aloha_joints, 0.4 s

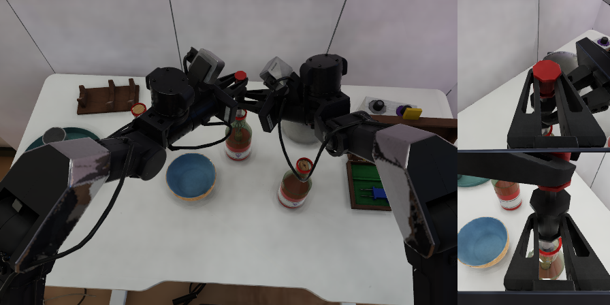R joints 22 132 -87 -18 40 -17, 481 -19 230, 40 86 -33, 91 -42 0, 21. L joints -32 126 -77 -40 -10 1, 482 -9 287, 73 -67 -16, -68 -74 0, 16. Camera 52 -4 790, 48 2 -88, 4 -100 0
[-0.556, 2.197, -1.346, -0.704, -0.182, 0.012, 0.17, 0.392, 2.310, -1.521, -0.315, 0.706, -0.300, 0.22]

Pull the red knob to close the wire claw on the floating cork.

[-0.555, 2.201, -1.351, -0.703, -0.184, 0.012, 0.00, 0.391, 2.311, -1.521, -0.315, 0.705, -0.299, 0.00]
